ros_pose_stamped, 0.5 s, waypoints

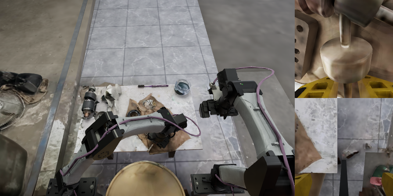R 248 -307 182, 23 0 -97, 4 -100 1, 81. L 194 -55 17, 9 17 -98, -59 -79 -19, 22. Camera -122 -24 846, 57 0 -82, -3 -100 -2
right_pose: {position: {x: 0.2480, y: -0.3074, z: 0.1819}, orientation: {x: 0.993, y: 0.023, z: 0.115, w: 0.003}}
right_gripper: {position: 0.0805}
left_pose: {position: {x: 0.1939, y: -0.0553, z: 0.0167}, orientation: {x: -0.945, y: 0.311, z: -0.017, w: 0.095}}
left_gripper: {position: 0.0222}

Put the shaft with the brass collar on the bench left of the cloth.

right_pose: {position: {x: 0.2477, y: -0.3074, z: 0.1819}, orientation: {x: 0.993, y: 0.023, z: 0.116, w: 0.003}}
right_gripper: {position: 0.0807}
left_pose: {position: {x: 0.1948, y: -0.0564, z: 0.0185}, orientation: {x: -0.946, y: 0.310, z: -0.022, w: 0.089}}
left_gripper: {position: 0.0182}
